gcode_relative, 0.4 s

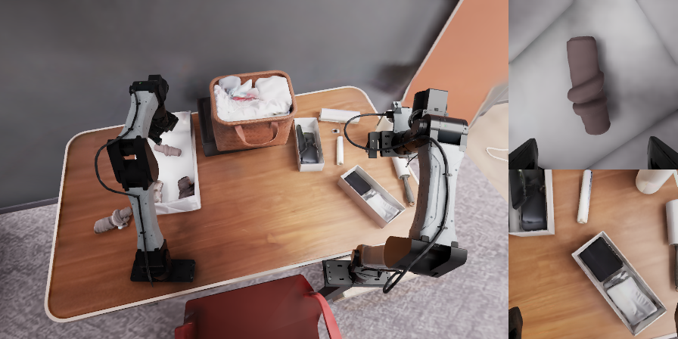R 275 -347 306, 46 3 -89, 1 -100 -2, 98. L 456 359 126, 8 14 -99, 89 -46 1, 72. Camera -183 7 956, 51 2 -86, 1 -100 -1

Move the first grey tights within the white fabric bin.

T2 G91 G1 X2.9 Y2.4 Z-19.3 A0.0 B-0.5 C-0.6 S73.0
